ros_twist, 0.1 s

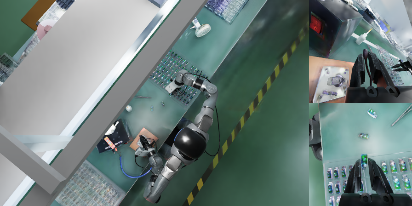R 245 -205 61, -2 58 -81, 98 -16 -14, 12. L 228 129 127, 89 -35 -28, -9 -76 64, 8. Camera 164 82 1460, 9 -12 -99, -80 -60 0

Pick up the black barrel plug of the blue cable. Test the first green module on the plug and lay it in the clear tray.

right_twist: {linear: {x: -0.018, y: -0.074, z: -0.031}, angular: {x: -0.25, y: -0.03, z: 0.19}}
right_gripper: {position: 0.000}
left_twist: {linear: {x: 0.000, y: 0.000, z: 0.000}, angular: {x: 0.00, y: 0.00, z: 0.00}}
left_gripper: {position: 0.000}
